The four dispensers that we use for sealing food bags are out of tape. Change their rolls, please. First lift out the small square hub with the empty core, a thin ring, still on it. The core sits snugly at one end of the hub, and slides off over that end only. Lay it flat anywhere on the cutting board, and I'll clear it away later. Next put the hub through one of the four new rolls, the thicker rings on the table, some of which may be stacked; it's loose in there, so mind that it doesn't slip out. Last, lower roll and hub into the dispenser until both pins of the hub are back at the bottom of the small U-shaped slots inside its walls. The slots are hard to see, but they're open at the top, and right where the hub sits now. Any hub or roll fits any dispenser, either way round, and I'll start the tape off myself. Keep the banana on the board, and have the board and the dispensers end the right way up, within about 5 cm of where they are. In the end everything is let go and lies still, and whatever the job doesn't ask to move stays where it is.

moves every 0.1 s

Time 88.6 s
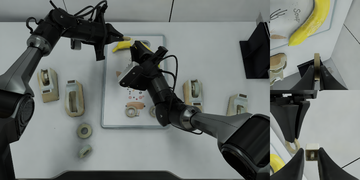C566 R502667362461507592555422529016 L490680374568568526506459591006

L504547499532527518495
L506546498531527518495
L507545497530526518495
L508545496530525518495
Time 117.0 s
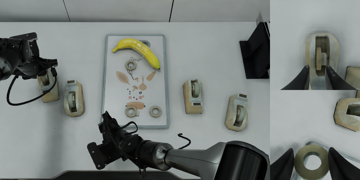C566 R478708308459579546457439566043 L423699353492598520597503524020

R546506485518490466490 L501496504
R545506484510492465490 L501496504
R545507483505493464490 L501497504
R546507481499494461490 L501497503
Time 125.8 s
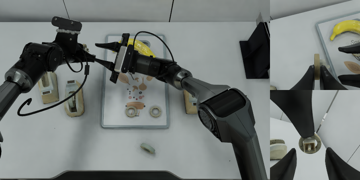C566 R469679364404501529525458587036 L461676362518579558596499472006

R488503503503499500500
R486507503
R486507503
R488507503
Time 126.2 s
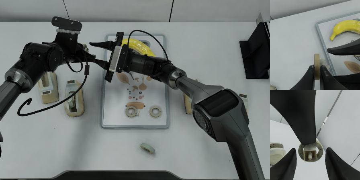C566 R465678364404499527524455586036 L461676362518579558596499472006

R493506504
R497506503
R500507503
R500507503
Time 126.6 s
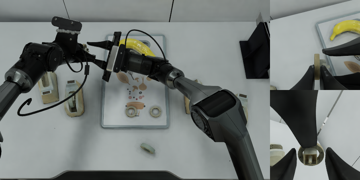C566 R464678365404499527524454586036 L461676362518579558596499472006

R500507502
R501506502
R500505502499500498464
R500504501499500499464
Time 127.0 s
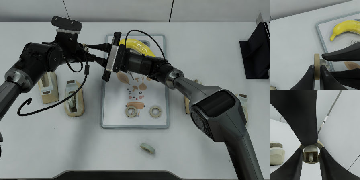C566 R463679365404500527524455586019 L460676362518579559596500472006

R501503500500500499479
R501502500500500499484
R501502500500500499484
R500502500500500499484
R500502500
R500502500
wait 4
L496500501
L491500503
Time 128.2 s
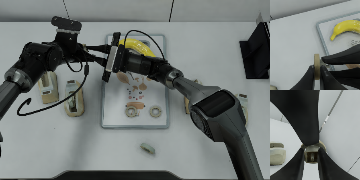C566 R463680365404501527524455586016 L460676362518579558596500471006

L485500505
L480500506
L478500503500497500495
R503500501 L477499501499494499495
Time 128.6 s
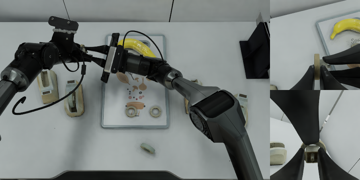C566 R462680364404502527523455586016 L458677362520580557596497471006

R503499502 L480499491497488498495
R504499502 L484499481495483496495
R504499504 L495501470493478493495
R505500506 L505504462491477491495
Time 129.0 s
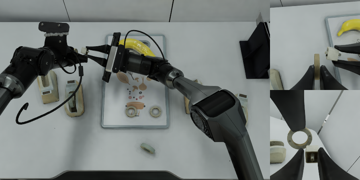C566 R464680365404502528524455586016 L455676356514582556599491489006

L512508459491475488495
R495498495 L514510457491474486495
R495498494 L518516454491472480495
R496498495 L520521452491471475495
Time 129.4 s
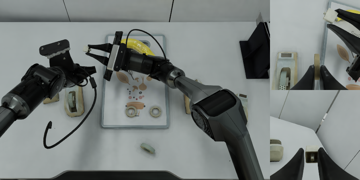C566 R465681366404502529525455586016 L461680341513585550595474519006

R497498496 L522527458492471469495
R497498496 L524529466494472465495
R498498497 L525529478497473464495
R499498498 L526528487499473466495
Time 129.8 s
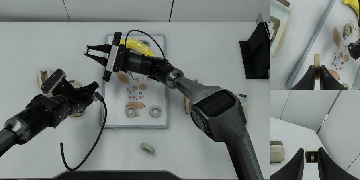C566 R464680365404502528524455586017 L469690329528582550570447548006

L524524496502473473495
L521524501502472478495
L517523505502472486495
L513523507502471491495
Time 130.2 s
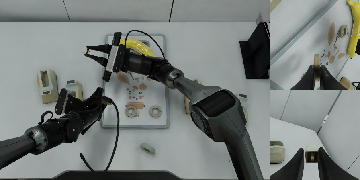C566 R464680365404502527524455586017 L478698328532574559537433564006

L509523507502474495495
L507522508502477497495
L504518508502485498495
L501516507502490499495
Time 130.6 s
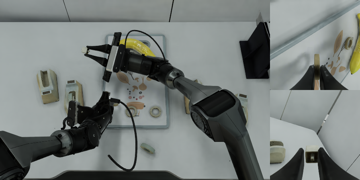C566 R464680365404502528524455586017 L481705328521573566520431570006

L499514505501495500495
L499513504
L500508504
L500504504
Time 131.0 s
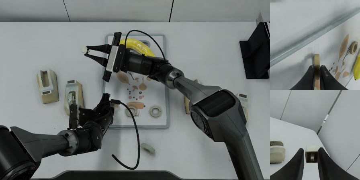C566 R464680365404502528524455586017 L481709329519573566518431570006

L499501503
L499501503
L499501503
L499501503
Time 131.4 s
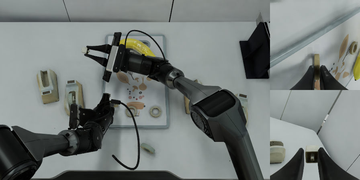C566 R464680365404502528524455586017 L481709329519572567518431570006

L499500502
hold
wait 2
L499500501500500500522
L500500500500500500522
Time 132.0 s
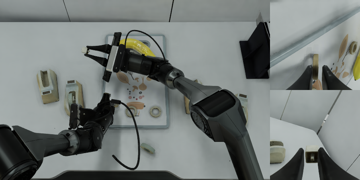C566 R464680365404502528524455586017 L481709329519572567518431570019

L500500500500500500515
hold
hold
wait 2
L499495496
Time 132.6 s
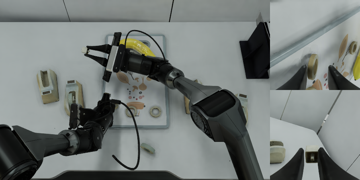C566 R464680365404502528524455586017 L481709329519572567519431569027

L498490492
L502487481495504497500
L507486470489509494500
L519496460478517492500
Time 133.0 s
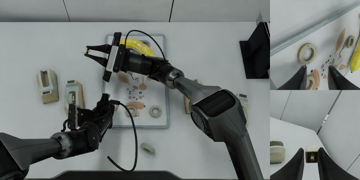C566 R464680365404502528524455586017 L482704325525574562519433572027

L528504455470522491500
L534504458470521492500
L528500467476515496500
L529498467475514501500
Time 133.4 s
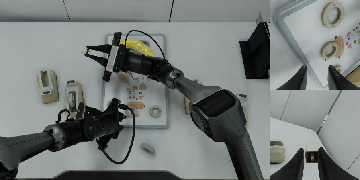C566 R464680365404502528524455586017 L492705314541585532530454584027

L531497463471513509500
L536495457468514514500
L531495456471511516500
L524495459475508517500
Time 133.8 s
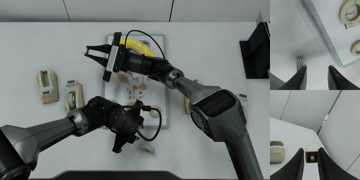C566 R464680365404502528524455586017 L505703304533594500546484588027

L514497470483505513500
L507498478488503510500
L501500485493502507500
L498501490495501504500
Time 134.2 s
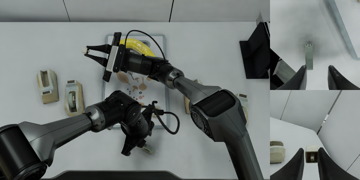C566 R464680365404502528524455586017 L509702300525596489549498587027

L497501492497501503500
L497501493497501502500
L497500494498501502500
L497500494498501502500
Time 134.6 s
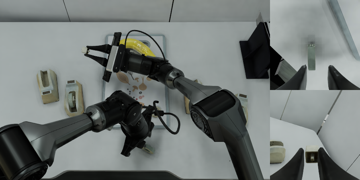C566 R464680365404502528524455586017 L508702299524596487550499587027

L498500495
L499500496
hold
hold
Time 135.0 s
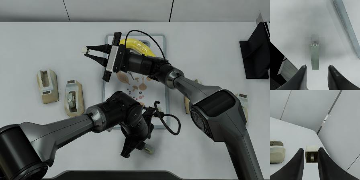C566 R464680365404502528524455586017 L508702298522596486550501587027

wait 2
L501507498500499500500
L502514496500498500500
L503521496
L504525496
L503518498
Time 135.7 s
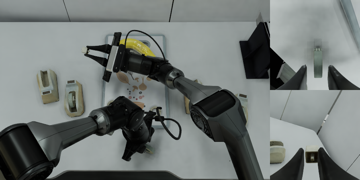C566 R464680365404502528524455586017 L508707297521597486550502587027

L503510499
L502504499
L501503499
L501503499
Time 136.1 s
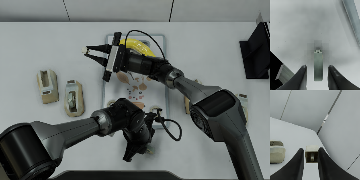C566 R464680365404502528524455586017 L509709296521597486549501587027

L501503500
L500502500500500499474
L500502499500500500474
L500501500500500500488
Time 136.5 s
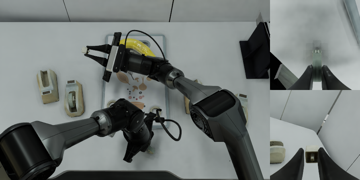C566 R464680365404502528524455586017 L509709296522597486549501587011

L499501500500500500490
L499501500500500500490
L499501500500500500490
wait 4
L498493500
L498486501
L482473509505507501490
L467460518510514502490
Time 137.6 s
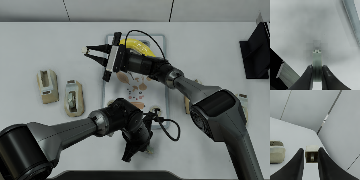C566 R464680365404502528524455586017 L507705297522597488551499586011

L448453531517523503490
L436453539521529505490
L430458547522533507490
L429462552523535508490
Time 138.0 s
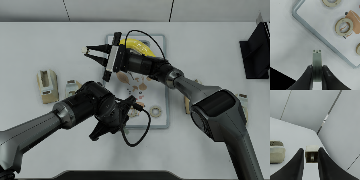C566 R464680365404502528524455586017 L488692310517598503575485565011

L432466556522535509490
L436468559521535509490
L441470563520534510491
L446470568520534510490
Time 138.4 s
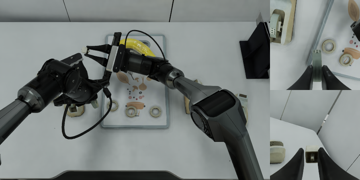C566 R464680365404502528524455586017 L467684329512598517594483530011

L451471573520534511491
L455475577519534512490
L466478576518532512490
L475480573517531511490
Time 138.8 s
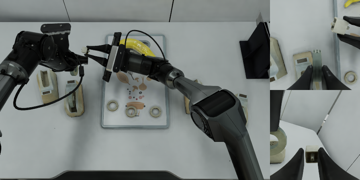C566 R464680365404502528524455586017 L453679353510595531599493491011

L492483554513523508491
L505485538510517505490
L512487519507509502490
L515488509505504500490
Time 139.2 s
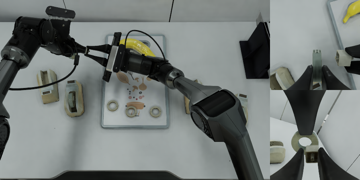C566 R464680365404502528524455586017 L453678363511593536596500473011

L512489504504502499490
L508489505503500499490
L503490506503500499490
L502490505503499499490
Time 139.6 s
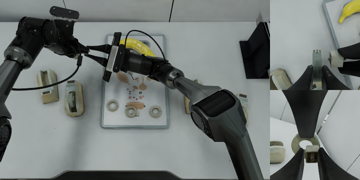C566 R464680365404502528524455586017 L455678363511592536596500471011

L502490505503499500490
L502490505503499499490
L502491505
L501493503
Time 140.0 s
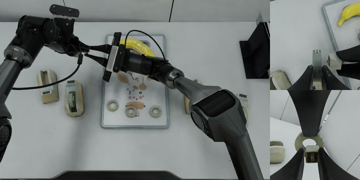C566 R464680365404502528524455586017 L455676364512592538596499472011

L500495502
L500498500
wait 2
L503499501
L506500502
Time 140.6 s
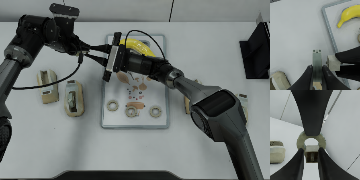C566 R464680365404502528524455586017 L456676364512591539596499472011

L505500502
L503501501
L500503501
L499503501
L500503500
L500504500
L499504500
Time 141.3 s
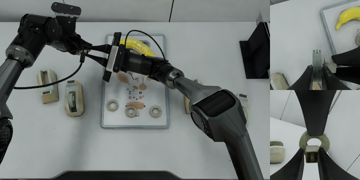C566 R464680365404502528524455586017 L457675365512591539596499472011

L500503500
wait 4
L501501500
L502501499
L504501499
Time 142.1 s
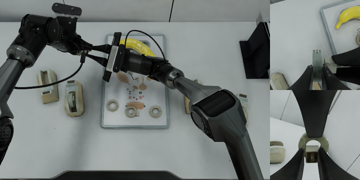C566 R464680365404502528524455586017 L457676365512591539596499472011

L506501498
L507501498
L507501497
L504501498
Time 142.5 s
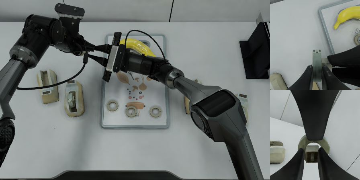C566 R464680365404501528524455586017 L459676364512591539596500472011

L503501498
L503501499
L503501499
L503501498
L503501499
L502501499
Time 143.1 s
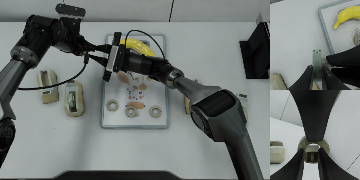C566 R464680365404501528524455586017 L460676364512591539596500472011

hold
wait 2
L502500499
L504500498
L506500498
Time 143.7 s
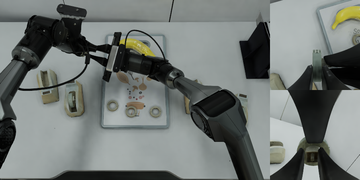C566 R464680365404501528524455586017 L461676364512591539596499472011

L507499497
L505499498
L502499499
hold
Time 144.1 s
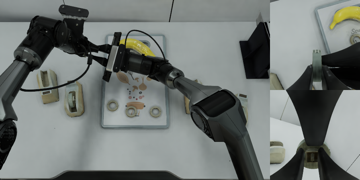C566 R464680365404501528524455586017 L462676363512591539596499472011

hold
hold
L501499499
L502499499
